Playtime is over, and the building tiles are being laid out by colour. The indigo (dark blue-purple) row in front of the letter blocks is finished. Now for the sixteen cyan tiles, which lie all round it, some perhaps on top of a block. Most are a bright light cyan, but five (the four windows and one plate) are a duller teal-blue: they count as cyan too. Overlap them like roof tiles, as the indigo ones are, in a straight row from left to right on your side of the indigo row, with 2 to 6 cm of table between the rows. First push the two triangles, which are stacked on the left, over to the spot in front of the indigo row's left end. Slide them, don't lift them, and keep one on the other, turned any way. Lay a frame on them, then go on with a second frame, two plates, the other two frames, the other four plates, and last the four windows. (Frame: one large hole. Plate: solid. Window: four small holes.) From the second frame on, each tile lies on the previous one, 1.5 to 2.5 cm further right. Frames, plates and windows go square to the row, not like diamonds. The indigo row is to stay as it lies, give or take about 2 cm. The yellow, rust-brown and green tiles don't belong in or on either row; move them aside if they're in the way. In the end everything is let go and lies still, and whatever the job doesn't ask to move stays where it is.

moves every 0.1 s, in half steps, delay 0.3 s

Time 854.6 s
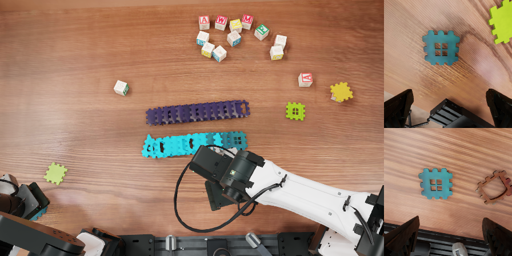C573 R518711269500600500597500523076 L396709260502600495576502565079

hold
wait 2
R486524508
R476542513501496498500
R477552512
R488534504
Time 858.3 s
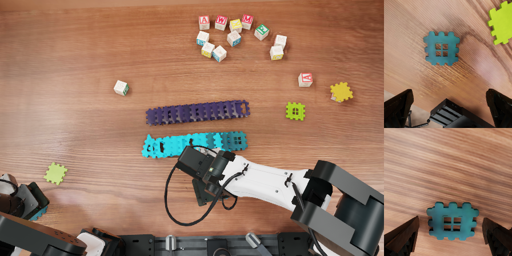C573 R511726274500600500597500526076 L396708260501600495576502565079

R504502498
R504502498
R504502498
R495484504504500505507
R486468508507500511500
R495440504507502511500
R502414501506502513500
R509400508505506515500
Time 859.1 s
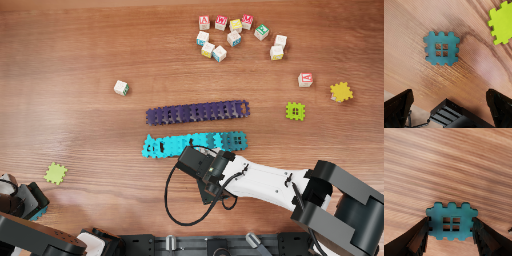C573 R511726274500600501597500526052 L396708260501600495576502565079

R508400521503510518500
R511414544501512522500
R509426566502512524500
R513446580502510524500
R515458584502508524500
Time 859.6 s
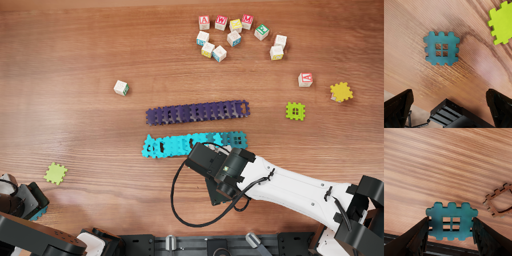C573 R517713274498600500598502522052 L396708260501600496576502565079

R515470584502506524500
R515480584503504523500
R503484558501500517500
R501492552501500517500
R502494555503500518500
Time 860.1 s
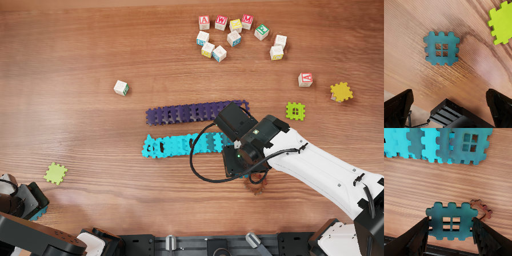C573 R525709288489599499599511511052 L396708260501600496576502565079

R506496560504504516500
R497492545503500514500
R492490540504500512500
R491490542507500511500
R495492544507502511500
